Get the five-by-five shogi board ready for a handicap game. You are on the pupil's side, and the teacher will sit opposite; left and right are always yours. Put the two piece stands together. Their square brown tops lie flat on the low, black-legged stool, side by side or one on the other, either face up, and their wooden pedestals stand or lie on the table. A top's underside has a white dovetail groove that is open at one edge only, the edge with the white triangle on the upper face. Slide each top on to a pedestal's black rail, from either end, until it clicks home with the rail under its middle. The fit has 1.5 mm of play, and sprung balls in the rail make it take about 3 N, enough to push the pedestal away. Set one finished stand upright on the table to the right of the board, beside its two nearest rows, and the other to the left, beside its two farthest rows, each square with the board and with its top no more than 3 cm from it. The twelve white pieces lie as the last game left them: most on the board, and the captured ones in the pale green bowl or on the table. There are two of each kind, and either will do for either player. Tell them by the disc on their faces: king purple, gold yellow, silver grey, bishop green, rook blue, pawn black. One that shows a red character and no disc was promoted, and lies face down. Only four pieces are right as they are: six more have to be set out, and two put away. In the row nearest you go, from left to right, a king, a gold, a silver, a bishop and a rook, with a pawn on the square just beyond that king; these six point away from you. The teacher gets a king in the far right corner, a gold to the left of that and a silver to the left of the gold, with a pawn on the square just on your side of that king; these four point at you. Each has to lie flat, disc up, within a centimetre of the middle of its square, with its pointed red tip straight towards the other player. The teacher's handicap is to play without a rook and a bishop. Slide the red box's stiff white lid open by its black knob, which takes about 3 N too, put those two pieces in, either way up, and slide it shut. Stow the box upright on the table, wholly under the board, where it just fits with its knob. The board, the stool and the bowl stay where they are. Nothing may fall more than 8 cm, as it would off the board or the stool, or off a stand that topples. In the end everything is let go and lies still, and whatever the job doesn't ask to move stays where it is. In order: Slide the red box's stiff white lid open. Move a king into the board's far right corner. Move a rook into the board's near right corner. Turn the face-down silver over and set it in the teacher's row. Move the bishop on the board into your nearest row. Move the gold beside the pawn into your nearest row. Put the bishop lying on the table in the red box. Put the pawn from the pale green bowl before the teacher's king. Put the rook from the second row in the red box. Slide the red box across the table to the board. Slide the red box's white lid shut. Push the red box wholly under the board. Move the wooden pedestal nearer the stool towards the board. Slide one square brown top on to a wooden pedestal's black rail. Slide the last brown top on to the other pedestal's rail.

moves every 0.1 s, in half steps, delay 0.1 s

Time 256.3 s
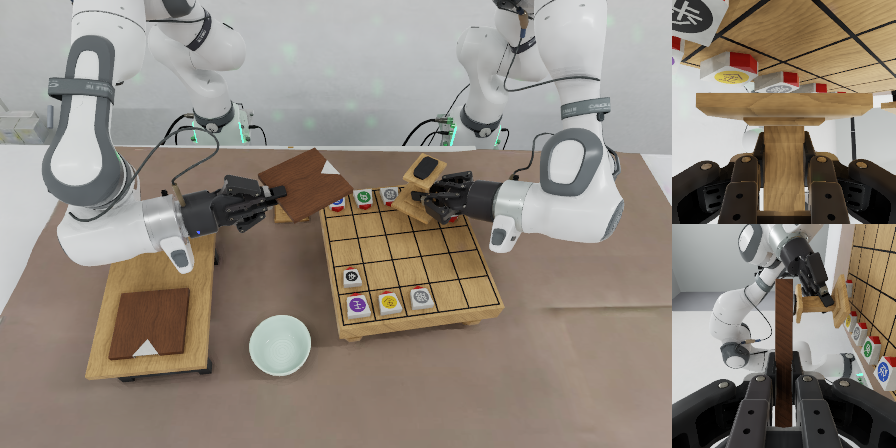C554 R485646375595500530500600501013e412602464 L546670399427541554441499420027e609598471

R500500506 L438490496504520498490
R500500506 L432494494504520498490
R498500506 L428492494504520500490
R498500506 L418490496504524500490
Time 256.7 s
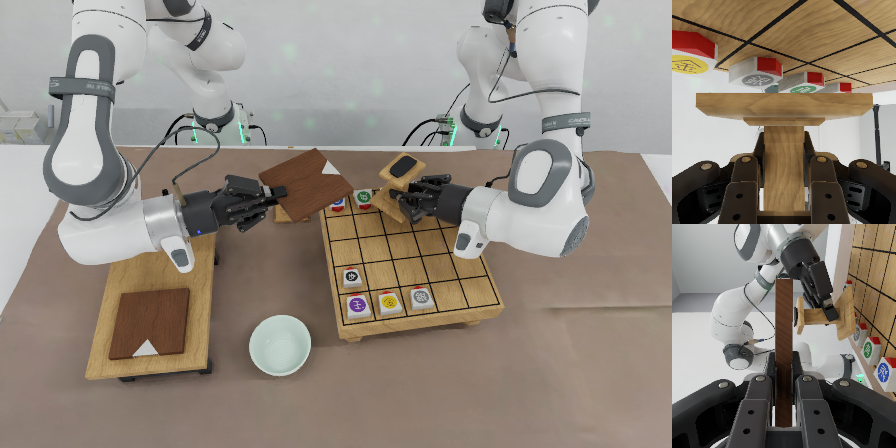C554 R485646376595500530500600501013e412602464 L536671400433540563431499427027e604603465

L434490492502518500490
L438490490502516498490
L444488490502514500490
R496500496 L448486490504514500490
